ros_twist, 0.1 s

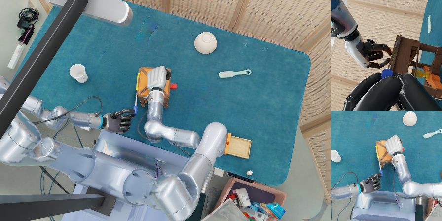R 435 -21 167, 20 5 -98, 80 57 19, 14, tips -19 92 112, -40 105 142, -39 76 93, -50 75 74, -64 75 60. L 274 38 157, 83 -53 18, 5 -26 -96, 14, tips 9 97 115, 33 107 146, 30 72 85, 43 78 70, 57 75 56. Camera 7 -193 1224, 28 10 -95, 34 -94 0

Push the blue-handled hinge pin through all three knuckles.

right_twist: {linear: {x: 0.000, y: 0.000, z: 0.000}, angular: {x: 0.00, y: 0.00, z: 0.00}}
right_gripper: {position: 0.018}
right_thumb: {thumb_x: 0.000, thumb_y: 0.000, thumb_z: 0.000}
right_index: {index_x: 0.000, index_y: 0.000, index_z: 0.000}
right_middle: {middle_x: 0.000, middle_y: 0.000, middle_z: 0.000}
right_ring: {ring_x: 0.000, ring_y: 0.000, ring_z: 0.000}
right_little: {little_x: 0.000, little_y: 0.000, little_z: 0.000}
left_twist: {linear: {x: 0.046, y: 0.012, z: 0.001}, angular: {x: 0.00, y: 0.00, z: 0.00}}
left_gripper: {position: 0.000}
left_thumb: {thumb_x: 0.000, thumb_y: 0.000, thumb_z: 0.000}
left_index: {index_x: 0.000, index_y: 0.000, index_z: 0.000}
left_middle: {middle_x: 0.000, middle_y: 0.000, middle_z: 0.000}
left_ring: {ring_x: 0.000, ring_y: 0.000, ring_z: 0.000}
left_little: {little_x: 0.000, little_y: 0.000, little_z: 0.000}
